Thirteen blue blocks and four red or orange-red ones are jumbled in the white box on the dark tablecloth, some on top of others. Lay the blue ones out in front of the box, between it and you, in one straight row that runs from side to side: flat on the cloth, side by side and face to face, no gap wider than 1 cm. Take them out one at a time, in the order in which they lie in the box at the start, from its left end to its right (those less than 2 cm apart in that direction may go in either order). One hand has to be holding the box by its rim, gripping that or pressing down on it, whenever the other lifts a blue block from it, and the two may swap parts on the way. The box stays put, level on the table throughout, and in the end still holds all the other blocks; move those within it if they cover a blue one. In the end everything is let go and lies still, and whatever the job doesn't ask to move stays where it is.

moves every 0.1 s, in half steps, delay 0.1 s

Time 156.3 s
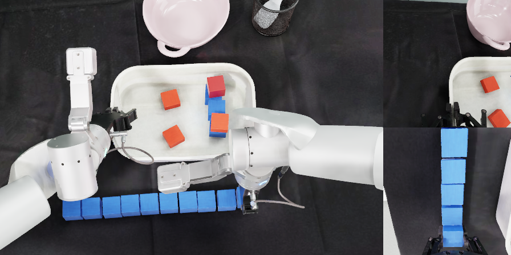C569 R519770321500600500492500600029e586668301 L460762359509576564599485503004e396690267

R498516500
R498510500500500500517
R500504500500500500517e494492504
R500502502502500500514e496490504
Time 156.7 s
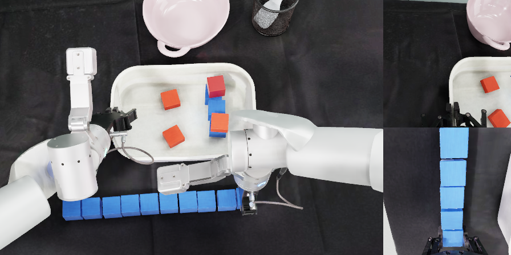C569 R519772320500600499492501600042e585669302 L460762359509576564599485503004e396690267

R500500504
hold
hold
hold
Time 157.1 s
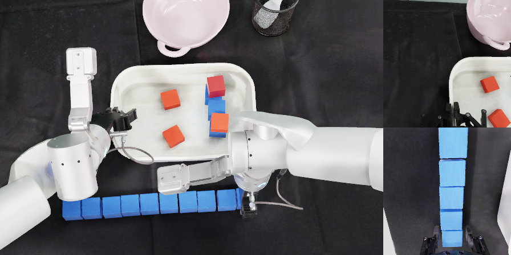C569 R519772321500600500492500600044e585666302 L460762359509576564599485503004e396690267

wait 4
R500470502500494500500
R500442504500488498500
R497438518504476498500
R496448524504466498500
R496458528504462496500
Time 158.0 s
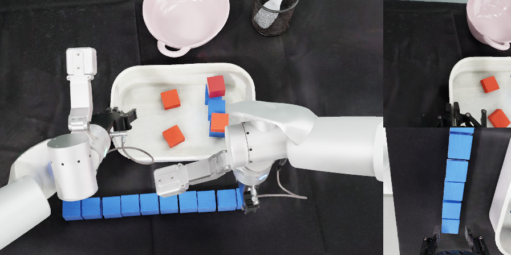C569 R518762322501600500476500597044e583658303 L460762359509576564599485503004e396690267

R495462536506462496500
R493470544504462496500
R490476547504462496500
R490486549504462496500
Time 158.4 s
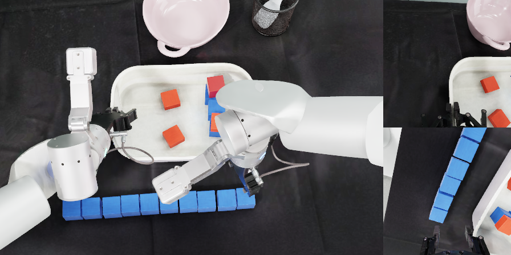C569 R516756329502600503449498586044e578649304 L460762359509576564599485503004e396690267

R490492549504464496500
R490496549504464496500
R490496549504464496500
R490498549504464496500
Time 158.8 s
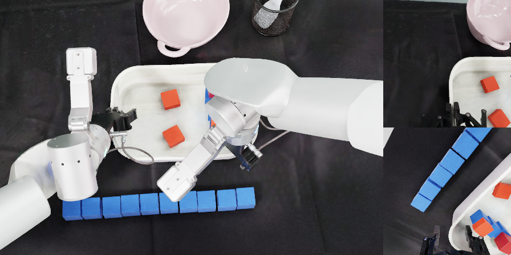C569 R513755339503600506427498568044e572647305 L460762359509576564599485503004e396690267

R490498549504462496500
R490500547504462496500e484516505
R490500547502464496500e486522505
R487502543502466498500
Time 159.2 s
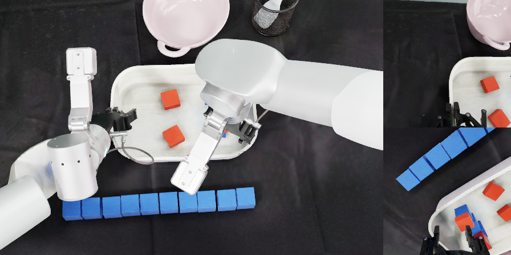C569 R511755348503599510411498545044e567648306 L460762359509576564599485503004e396690267

R486500547504464498500
R489500543502466498500
R493500538502472496500
R496502530502478498500e492522501
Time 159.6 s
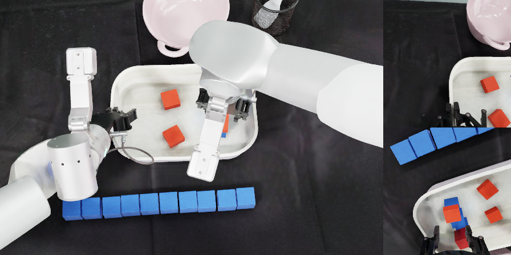C569 R508755357501599512402499521044e563651306 L460762359509576564599485503004e396690267

R497502516502488498500e502522502
R497502512500492500500
R497500516500490500500
R497500518502490500500
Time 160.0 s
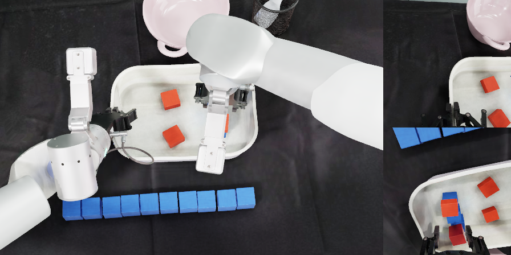C569 R508755360501599513401499512044e562653307 L460762359509576564599485503004e396690267

R497500516502488498500
R499500514500488498500
R497500516500488498500
R501502512500492500500
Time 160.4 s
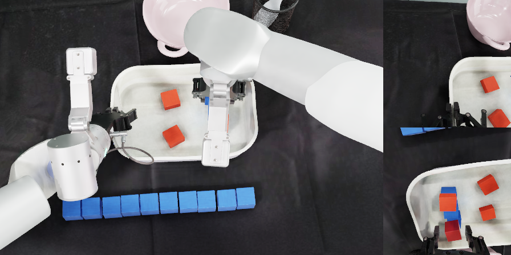C569 R507755363500599514400500503044e560654307 L460762359509576564599485503004e396690267

R502502504e506512500
R504500502e508510501
hold
hold
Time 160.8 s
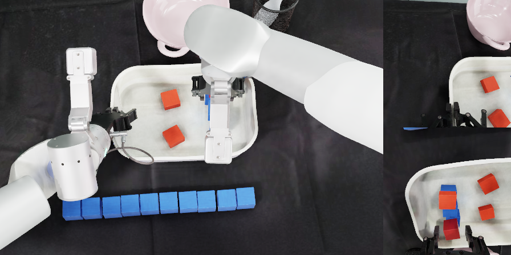C569 R506755363500599514400499502044e560656307 L460762359509576564599485503004e396690267

R504500502
R504500502
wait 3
R504528500
R504556500
R502570494
R498568496
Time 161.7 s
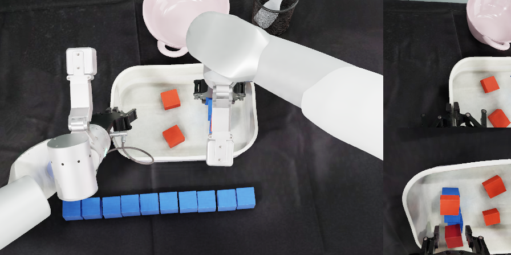C569 R507763364500599514400500502044e558660307 L460762359509576564599485503004e396690267

R498552498
R498538496e494536496
R498518498500500500460e502524498
R496508494500502500460
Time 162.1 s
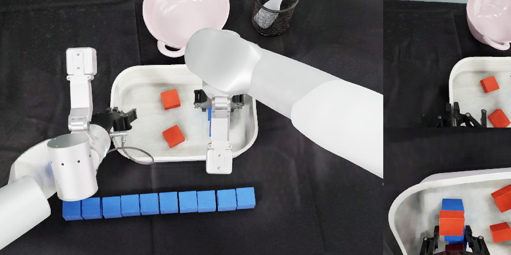C569 R507771363500599514400500502032e556666306 L460762359509576564599485503004e396690267

R500500500500500500468
R498500500500500500471
R498500500500500500471
R498500500500500500471
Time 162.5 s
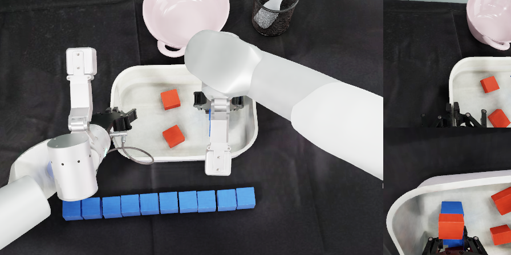C569 R507771364501599514400500502030e557666306 L460762359509576564599485503004e396690267

R498472500
R498442500
R498408504
R498390504
R498428506
